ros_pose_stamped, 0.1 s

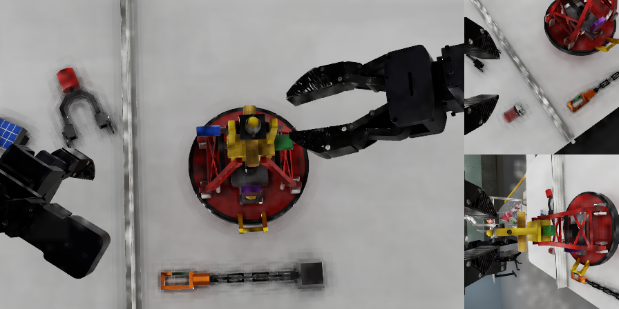R 448 -87 274, 2 88 -48, -100 4 3, 37. L 407 194 170, 18 -21 -96, -77 58 -27, 48. Camera 203 11 1071, 25 -2 -97, -8 -100 0
right_pose: {position: {x: 0.4483, y: -0.0865, z: 0.2744}, orientation: {x: -0.592, y: 0.625, z: 0.363, w: 0.357}}
right_gripper: {position: 0.0365}
left_pose: {position: {x: 0.4066, y: 0.1936, z: 0.1700}, orientation: {x: -0.436, y: 0.889, z: -0.137, w: 0.033}}
left_gripper: {position: 0.0477}

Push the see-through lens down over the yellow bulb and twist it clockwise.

right_pose: {position: {x: 0.4482, y: -0.0867, z: 0.2743}, orientation: {x: -0.592, y: 0.625, z: 0.363, w: 0.357}}
right_gripper: {position: 0.0368}
left_pose: {position: {x: 0.3926, y: 0.2123, z: 0.1328}, orientation: {x: -0.551, y: 0.825, z: -0.125, w: -0.016}}
left_gripper: {position: 0.0484}
